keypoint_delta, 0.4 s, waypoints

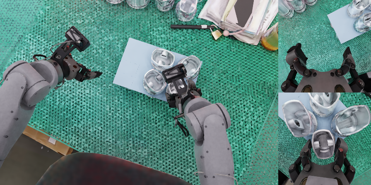R 130 994 196, -21 84 50, 92 0 38, 78. L -167 923 283, 47 74 48, 72 0 -70, 120. Camera 1075, 0 98 19, 100 0 0

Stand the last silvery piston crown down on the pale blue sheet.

R503500499487501495511500505 L500500500503500497497500503
